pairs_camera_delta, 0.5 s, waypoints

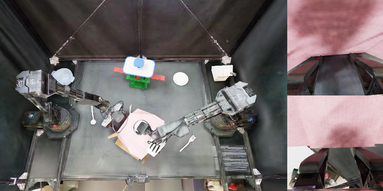R 71 243 885, -2 44 90, 54 -75 38, 44. L -121 169 1038, 54 64 54, -55 76 -36, 58. Camera 1033, 1 -42 -91

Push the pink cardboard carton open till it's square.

R: position x=-3 y=-6 z=+10 rotation rx=+1.1 ry=+0.9 rz=-0.3 grip=-1 | L: position x=+1 y=+1 z=+0 rotation rx=+0.1 ry=+0.1 rz=+0.2 grip=+1
